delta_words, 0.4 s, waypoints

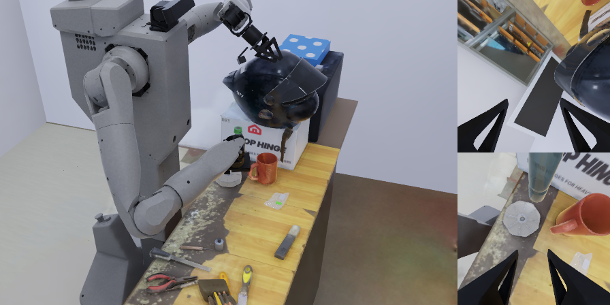R 31 1204 1633, 3 87 50, 100 -7 5, 53. L 168 773 1718, 74 62 -26, -11 49 87, 89. Camera 1308, 0 56 83, 100 0 0

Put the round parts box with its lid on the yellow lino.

R left 35 down 15 away 10 tipaway 8 cw 16 tipleft 1 open 19 L right 0 tipaway 0 open 1
